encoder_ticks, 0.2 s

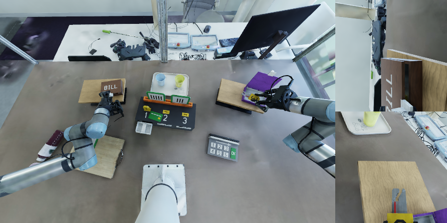R joints 59 -105 101 -17 108 0, 498 -561 202, 59 31 -75, 76 -54 37, 37. L joints -25 -100 -102 -121 -43 10, 565 352 153, 89 16 -42, -42 -7 -91, 37. Camera 192 -36 802, 35 0 -94, -1 -100 -1
2716,856,3201,1860,3281,2044,37,1759,911,891,671,1562,2167,37

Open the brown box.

2502,842,3391,1634,3003,1684,0,1653,896,803,767,1332,2224,38
